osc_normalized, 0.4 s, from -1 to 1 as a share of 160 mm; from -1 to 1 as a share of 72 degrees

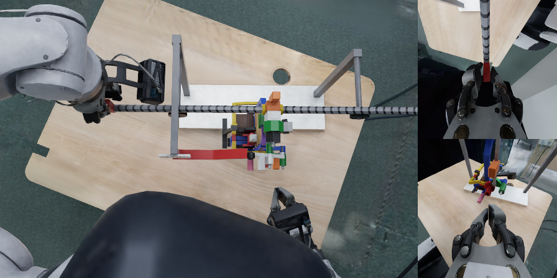R 276 -121 171, 72 62 -32, 65 -76 0, 0. L 288 250 372, 0 0 -100, -93 -36 0, 15. Camera 193 9 1092, 15 6 -99, 37 -93 0

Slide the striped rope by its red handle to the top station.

[0.000, 0.000, 0.000, 0.000, 0.000, 0.000, 1.00, -0.057, 0.147, 0.000, 0.000, 0.000, 0.000, 1.00]
